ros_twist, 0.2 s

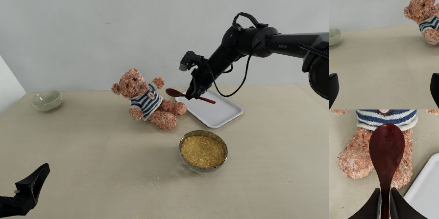R 476 -86 135, 21 47 -86, 93 -37 2, 10. L 178 291 175, 95 -3 -30, -7 -99 -11, 100. Camera 5 -13 459, 77 2 -64, 0 -100 -4

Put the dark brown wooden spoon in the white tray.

right_twist: {linear: {x: 0.090, y: -0.087, z: -0.057}, angular: {x: 0.00, y: 0.01, z: -0.42}}
right_gripper: {position: 0.000}
left_twist: {linear: {x: 0.000, y: 0.000, z: 0.000}, angular: {x: 0.00, y: 0.00, z: 0.00}}
left_gripper: {position: 0.100}
